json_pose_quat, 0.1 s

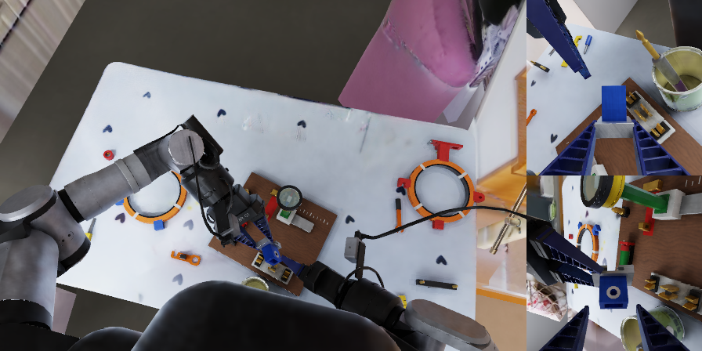R 249 -48 169, 41 74 -54, -3 -58 -81, 47. L 278 19 148, -44 -71 -55, -57 69 -44, 36. Camera 140 -12 915, 36 8 -93, 23 -97 0
{"right": {"position": [0.249, -0.048, 0.169], "rotation": [0.446, -0.871, 0.107, -0.179], "gripper": 0.047}, "left": {"position": [0.278, 0.019, 0.148], "rotation": [0.336, 0.202, -0.856, 0.337], "gripper": 0.036}}

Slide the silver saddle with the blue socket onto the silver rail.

{"right": {"position": [0.247, -0.048, 0.167], "rotation": [0.448, -0.869, 0.111, -0.181], "gripper": 0.046}, "left": {"position": [0.279, 0.014, 0.150], "rotation": [0.340, 0.205, -0.852, 0.343], "gripper": 0.000}}
